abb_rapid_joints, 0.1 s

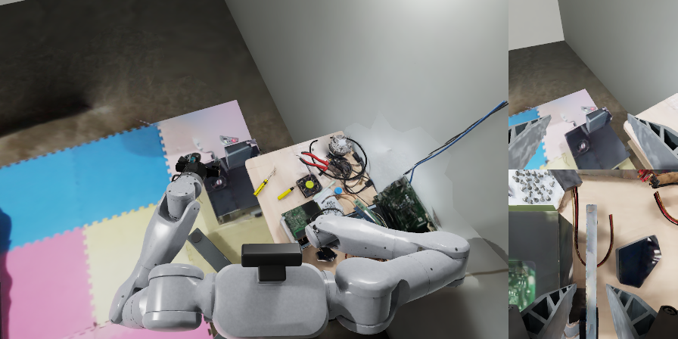R joints -52 -24 1 -127 145 -45 -65, 203 -211 77, 6 -11 -99, -91 -42 -1, 30. L joints 97 -56 -82 -127 -51 51 28, 458 190 266, 82 -14 -56, -16 -99 1, 83. Camera -20 43 1268, 40 -2 -92, -2 -100 2
T_ROB_R: MoveAbsJ [-52.0,-23.6,0.5,-127.4,145.5,-45.1,-64.6], vmax, fine, tool0;
T_ROB_R: g_MoveTo 30.1;
T_ROB_L: MoveAbsJ [97.4,-56.1,-82.3,-127.1,-51.0,51.2,27.5], vmax, fine, tool0;
T_ROB_L: g_MoveTo 82.6;

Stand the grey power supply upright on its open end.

T_ROB_R: MoveAbsJ [-52.7,-23.9,0.7,-126.5,145.6,-44.6,-63.9], vmax, fine, tool0;
T_ROB_R: g_MoveTo 29.9;
